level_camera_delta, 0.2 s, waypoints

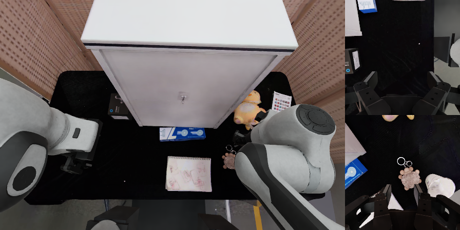R 278 606 106, 0 100 1, 83 0 -56, 40. L -248 495 80, 1 100 -4, -8 -4 -100, 85. Camera 797, 1 93 37, 100 -1 0

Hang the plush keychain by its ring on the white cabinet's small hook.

R505526510500480500501
